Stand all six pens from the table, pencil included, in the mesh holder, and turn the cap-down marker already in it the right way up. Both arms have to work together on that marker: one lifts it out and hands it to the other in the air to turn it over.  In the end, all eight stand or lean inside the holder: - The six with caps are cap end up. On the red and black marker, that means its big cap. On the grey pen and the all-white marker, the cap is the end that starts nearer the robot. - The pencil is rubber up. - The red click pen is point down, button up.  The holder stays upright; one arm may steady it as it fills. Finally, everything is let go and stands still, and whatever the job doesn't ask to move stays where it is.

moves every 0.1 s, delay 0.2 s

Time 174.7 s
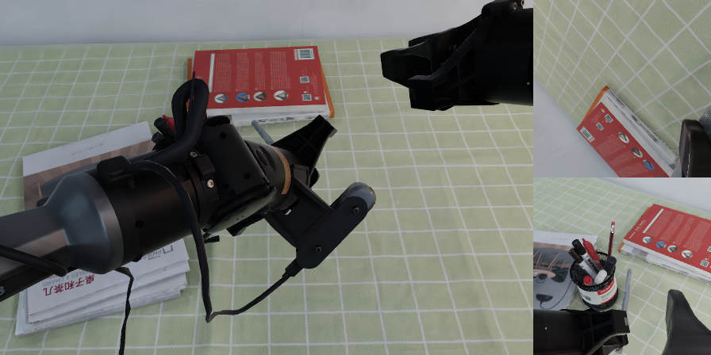C553 R527560326446549569581509558025 L507600327534574559438564455010

L496455501503490472500
L495457501503490471500
L494459500502490471500
L492459500501489472500
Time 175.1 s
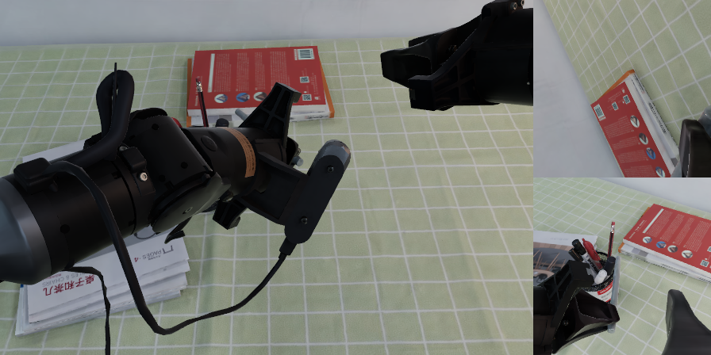C553 R527560326446549569581509558025 L504591329543563564463577449010

L491460500501489472500
L490461499501489472500
L489464499500489472500
L488465499500489472500
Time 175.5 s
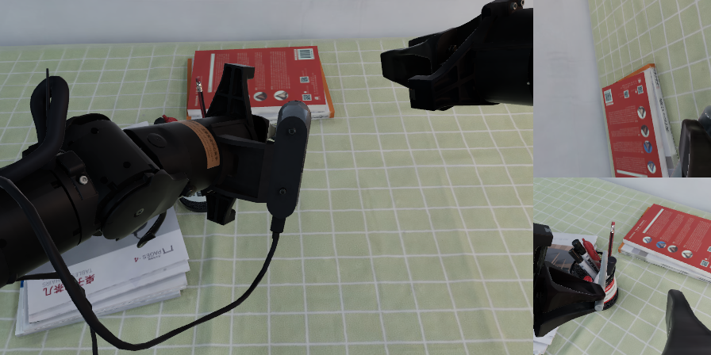C553 R527560326446549569581509558025 L499585330548553569491582443010

L487466498500489472500
L486467498499488472500
L485468498499488472500
L484469498499488473500
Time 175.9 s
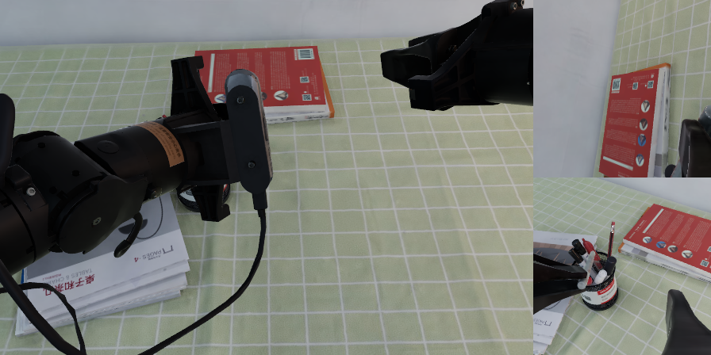C553 R527560326446549569581509558025 L494581330550544574520577440010

L483470497500488473500
L483471497500488473500
L482472496500488473500
L481472496500488473500
